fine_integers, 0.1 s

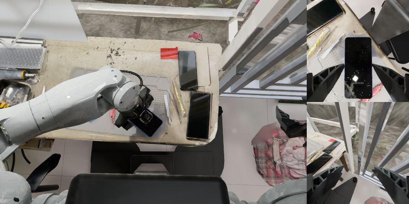R 250 -411 145, 74 31 -60, 39 -92 1, 79. L 223 47 41, -14 -18 -97, -79 62 0, 71. Camera 106 -4 925, 18 1 -98, 3 -100 0
24976,-41113,14454,-26088,-5351,-13092,7880,22251,4669,4113,12788,-26323,1525,7068

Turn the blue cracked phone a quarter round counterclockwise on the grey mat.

24976,-41113,14454,-26088,-5351,-13092,7880,22069,4567,4110,14785,-25213,1855,6014
